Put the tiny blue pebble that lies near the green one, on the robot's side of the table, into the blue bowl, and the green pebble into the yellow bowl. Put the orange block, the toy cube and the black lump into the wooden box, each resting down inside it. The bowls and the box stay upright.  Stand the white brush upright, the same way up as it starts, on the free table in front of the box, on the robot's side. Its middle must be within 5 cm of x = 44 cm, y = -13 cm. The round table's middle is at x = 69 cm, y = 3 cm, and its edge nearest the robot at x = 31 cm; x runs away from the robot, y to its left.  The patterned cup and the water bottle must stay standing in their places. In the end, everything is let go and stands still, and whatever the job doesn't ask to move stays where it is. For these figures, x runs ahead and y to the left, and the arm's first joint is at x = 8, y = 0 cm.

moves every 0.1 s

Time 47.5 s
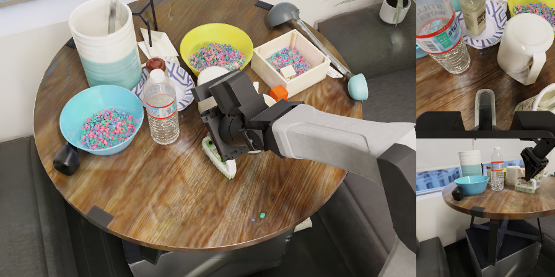C555 R506684371468578553586500551017

hold
hold
R503493491497501497490
R505485483494501495490
R507467474495498496490
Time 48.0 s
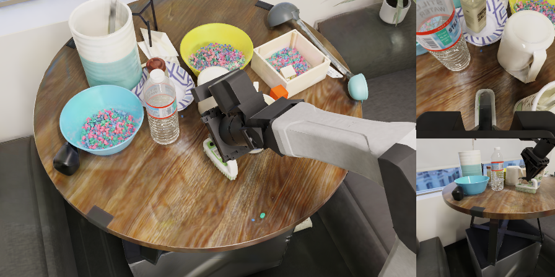C555 R507683370470581551586499552017

R508450468497495499490
R522447458500491502490
R534449453502488504490
R547465456502486504490
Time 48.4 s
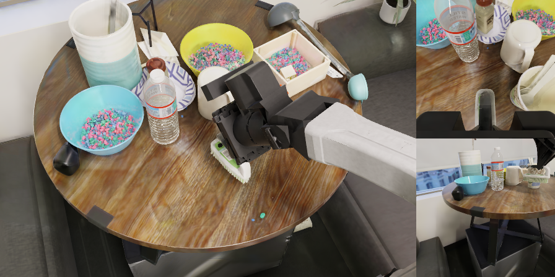C555 R513668359463579550581501559017

R556484459499485501490
R558497476497487499490
R554501487498487499490
R548501502500486500490
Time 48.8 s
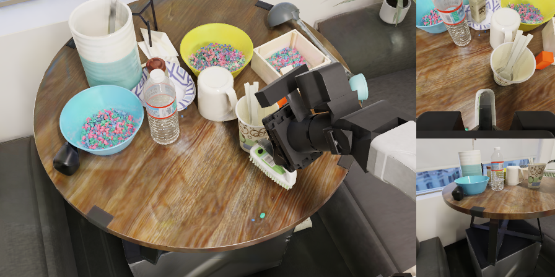C555 R533666356460579547577502564017

R544500511502485501490
R541502526504486501490
R539505538504487501490
R533507550504488500490
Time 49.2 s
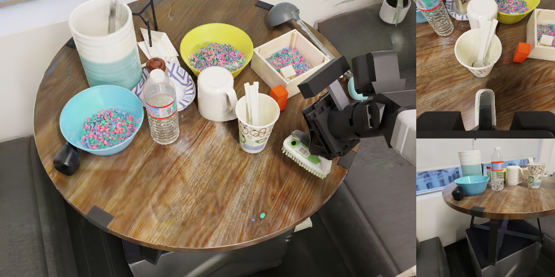C555 R550671365457579543574503567017

R528504558507489501490
R518507554508491501490
R512511549509493501490
R504513531507494500490
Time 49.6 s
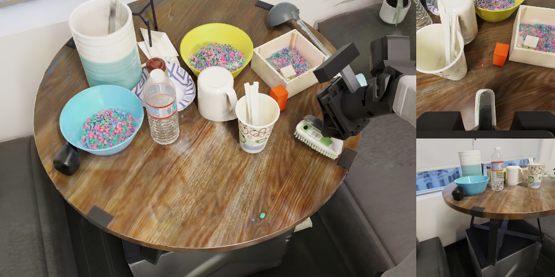C555 R558679379455579541570503571017

R499513518505496500490
R497509508504497501490
R497510501502498501490
R497509497
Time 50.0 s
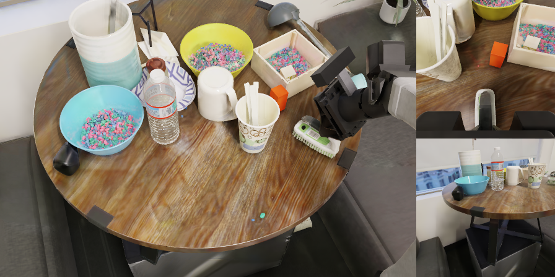C555 R558683382454578542568501573017

R497505498
R498500500
R498500500
R498500499
R498500499
R498500499
R498500499
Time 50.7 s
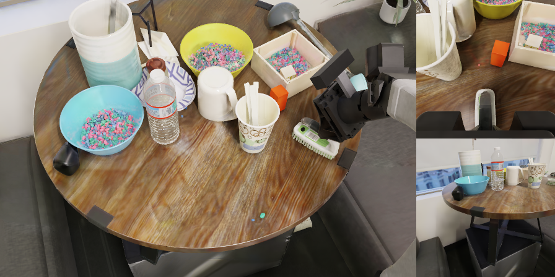C555 R558683382454578542568501574017

R498500498
R498500498
R499500498
R499500498
R499500498
R499500498
R499500498
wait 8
R500500498499500500518
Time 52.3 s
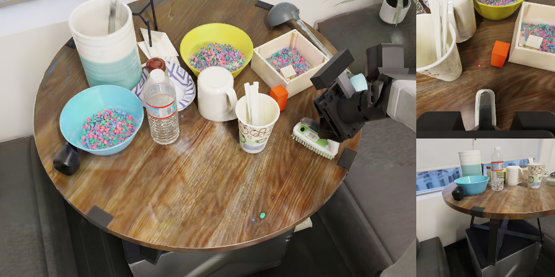C555 R558684382453578542568501574017

R500500498499500500518
R500500499499500500518
R501498501
R502497504
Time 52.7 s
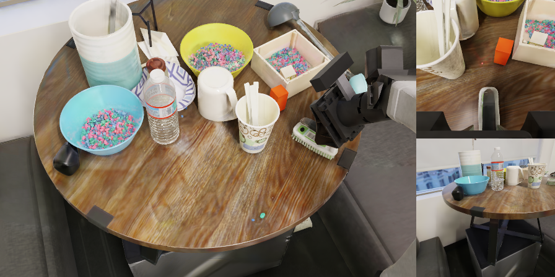C555 R558684380453578540567503574035

R502496505
R501491501500501500500
R501486497498501500500
R501479498
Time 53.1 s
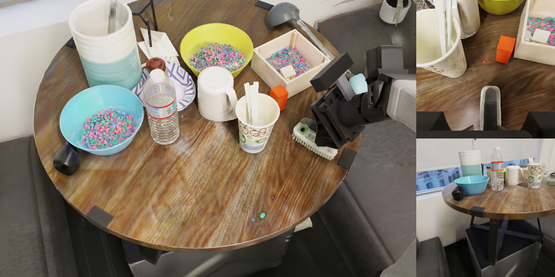C555 R558684379453579538567505574035

R501472501
R500469501500500499500
R500470498
R502468492497500496500
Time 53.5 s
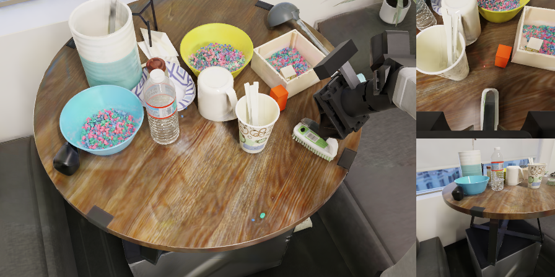C555 R558676379453580538567505574035

R504465486495500492500
R493469477494495485500
R481475469495490480500
R470492456492485476495
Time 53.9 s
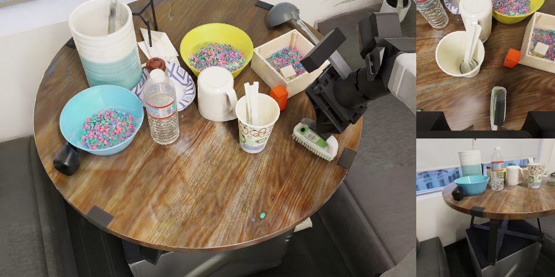C555 R552667373460586531562501579033

R469505451490484474495
R472515451489485473495
R474521451489486473500
R473528450489487473500
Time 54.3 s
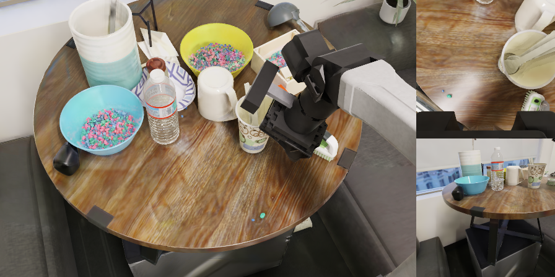C555 R537670357475596514541497591025

R472534450488487473500
R471540461491488477500
R471543471494490482500
R483539484497495488500
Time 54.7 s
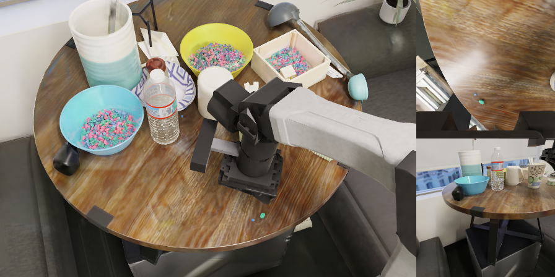C555 R525681342495600500522501598026

R491536494500498492500
R500528500501502495500
R504523501501502496500
R503516503501502497500
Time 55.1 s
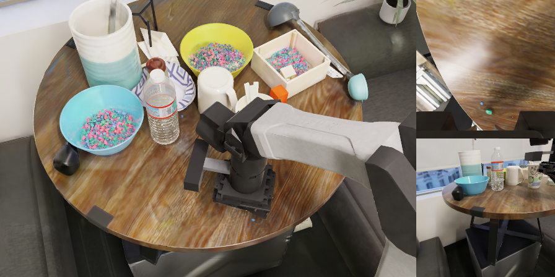C555 R525688340500600497521503598026

R501511504
R499508505
R499507505
R500507505
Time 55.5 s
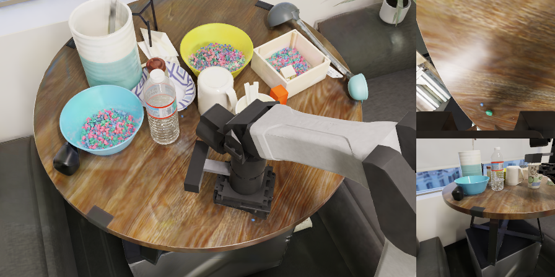C555 R525689340501600497522502598026

R500507505
R500506504
R500503503
hold
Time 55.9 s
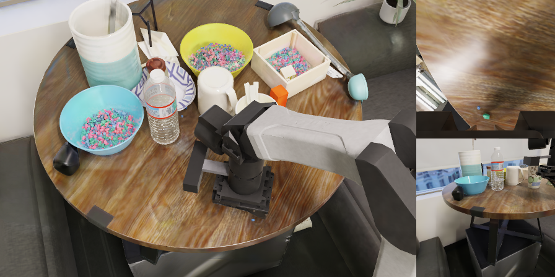C555 R525691341502600499522501597026

hold
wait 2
R502503498
R502506497
R503508497
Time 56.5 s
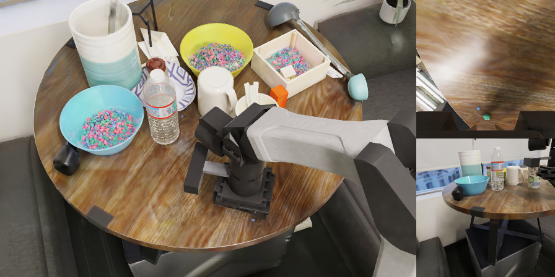C555 R525692340502600498522501597026

R502507498
R500507501
R498507502
R498507502
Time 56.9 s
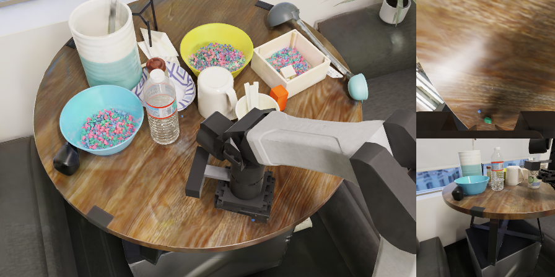C555 R526694340502600498522501597026

R498508501
R498508501
R498506501
R498505501
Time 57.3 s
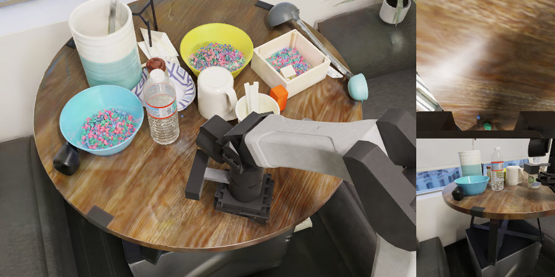C555 R526697340502600498522501597026

R499505501
R499505501
R499505500
R500500500
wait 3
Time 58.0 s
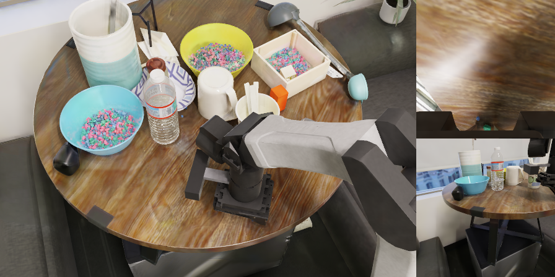C555 R526697340502600499523501597026

R499500500500500500475
R500500500500500500475
R500500499499500500488
R500500499499500500493
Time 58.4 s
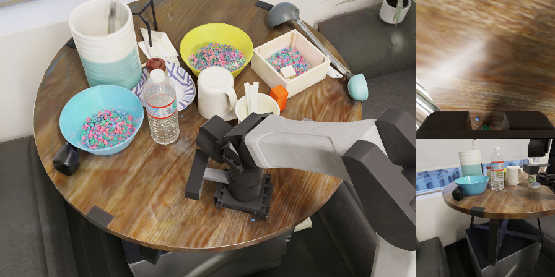C555 R525697341502600499523500597008

R500500499499500500493
R500500499499500500493
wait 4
R505484493497500498493
R511469487494500495493
R495453506498502502493
R475441527504504510493
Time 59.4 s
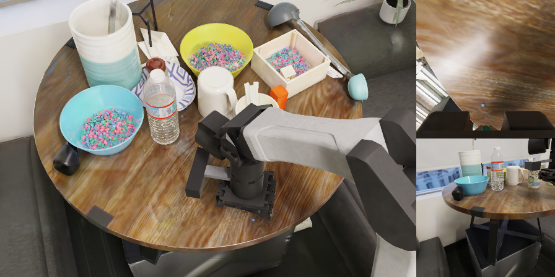C555 R526690340505600494523504597008

R459442549509506517493
R455450559510508519493
R459463561508509518493
R462472561506509517493
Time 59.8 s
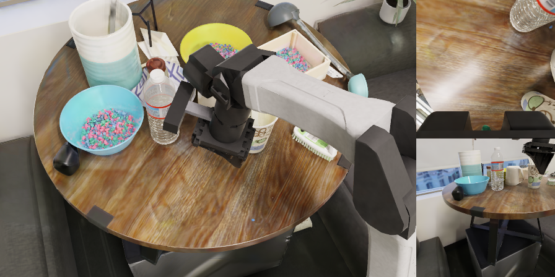C555 R511674360485599507530498595008

R467473564506509518493
R469470568508509520493
R477470573509509521493
R482472577510509521493
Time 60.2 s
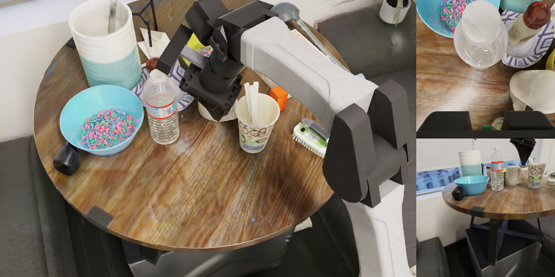C555 R502667384467593518540496591008

R488477581511509522493
R492481584512509523493
R496486587513509524493
R498487591516509525493
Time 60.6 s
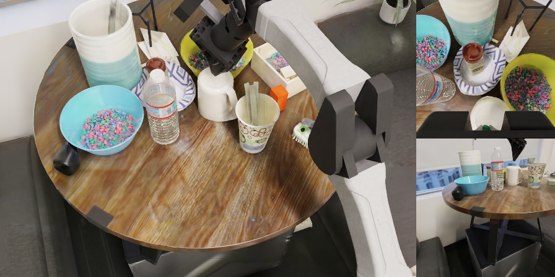C555 R502664411452581533551496586008

R500494584516509523493
R500499575516508521493
R498505562514506519493
R496508557515505518493
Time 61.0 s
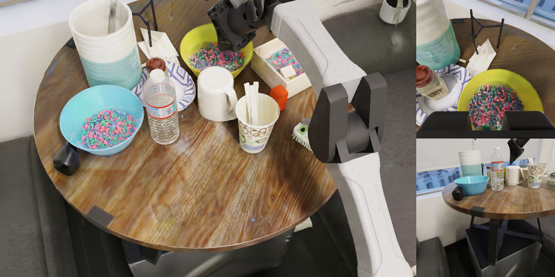C555 R506670432443568546560497580008

R495518546511505515493
R496532536507504511493
R494536526503503507493
R492535518501502504493
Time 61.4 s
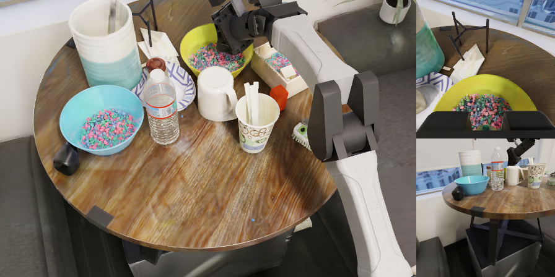C555 R505682441439561551564499577008

R491524513501501503493
R492510511503501503493
R494493512505501503493
R496493509504501502493
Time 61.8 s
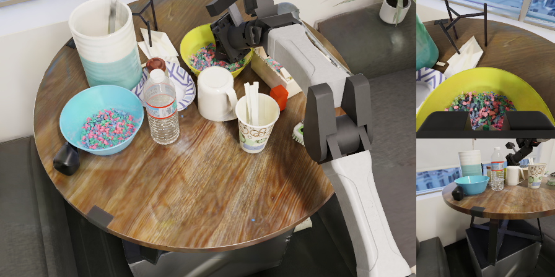C555 R504688442439561550564501577008

R498494508503501502493
R498493506503501501493
R498493506503501501493
R498493506503501501493
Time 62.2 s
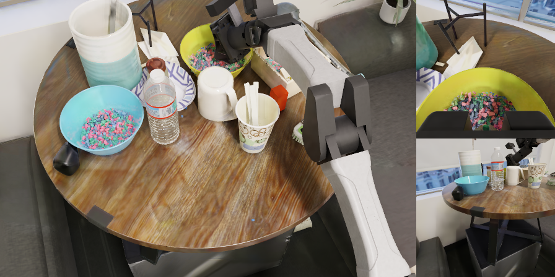C555 R504689443439561551564501576008

R498493506503501501493
R499495505
R499497503
hold
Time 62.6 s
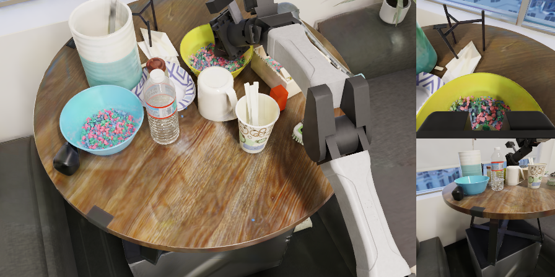C555 R504687444439559552565500576008

hold
hold
hold
hold
R500501499500499500514
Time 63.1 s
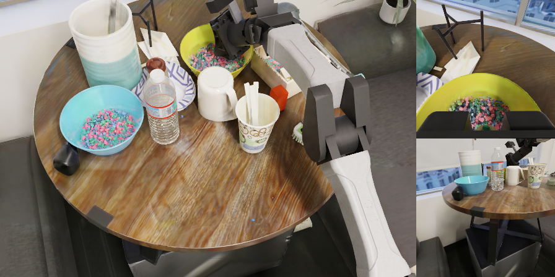C555 R504687445439559553565499576008

R500501499500499500513
R499501499500499500512
hold
hold
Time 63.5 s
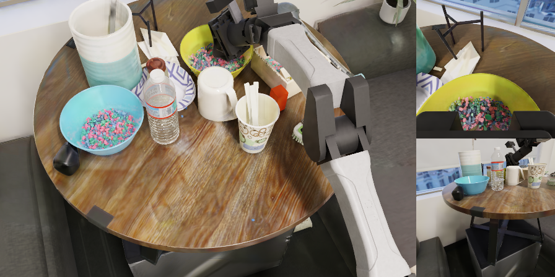C555 R504687445439559553565499576019

hold
hold
R504492493497500499500
R509482487495500498500
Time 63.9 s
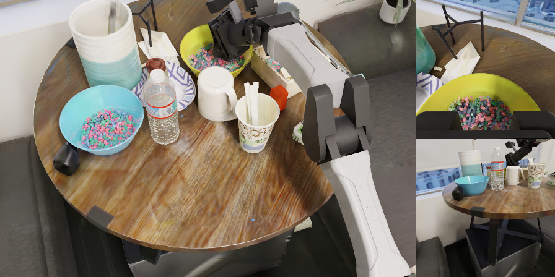C555 R504687444439560552565500576020

R514469473492500495500
R517452462491501493500
R515434453492502491500
R511426446493502489500
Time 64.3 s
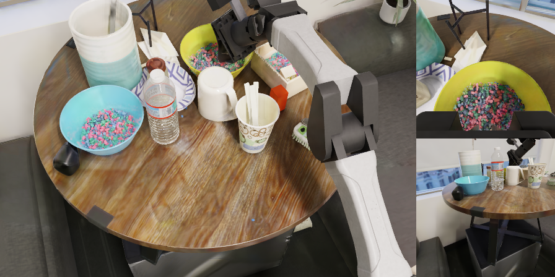C555 R507680435443568546566504575020

R504432437493502487500
R500446428491502484500
R502465417487502482500
R506477412484503481500
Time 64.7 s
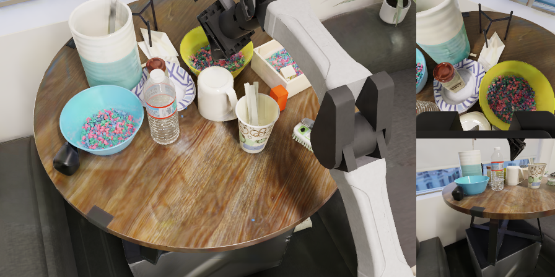C555 R503664415452578540565500576020

R512485411483505481500
R516486414485506481500
R519489416487506482500
R520491418488505483500
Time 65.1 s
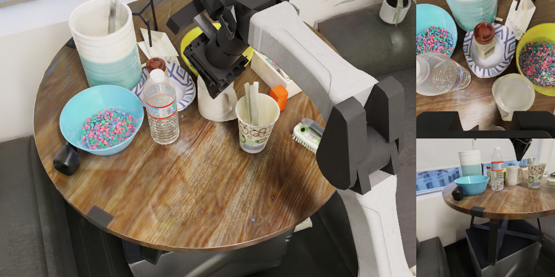C555 R502664389467591526565501576020

R522498422489505485500
R523504428490505486500
R527513432491506486500
R527519436492505487500
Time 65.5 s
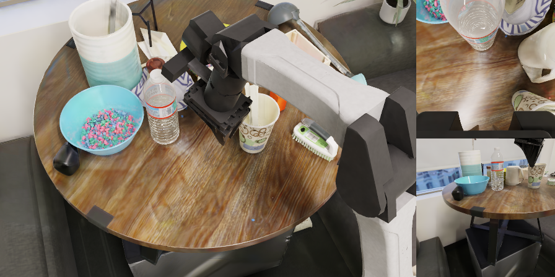C555 R507670365483598512565502576020

R528525440492505488500
R526528445493505489500
R521528456496504492500
R517528465498503494500
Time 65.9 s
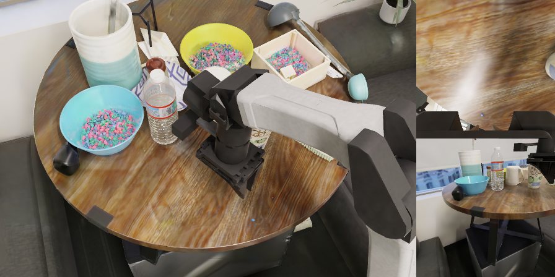C555 R516683344499600498566502575020

R510522480501503498500
R505518492503503500500
R503511499504503501500
R503507501503502501500
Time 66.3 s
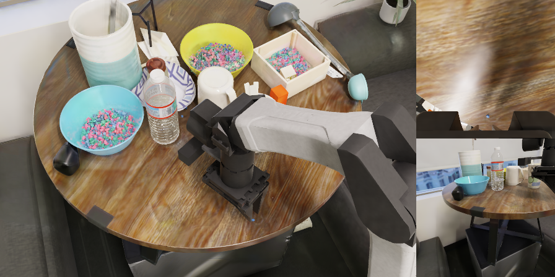C555 R519691339502600495567502575020

R502501501503502501500
R502498502503502501500
R501496502503502501500
R502495502
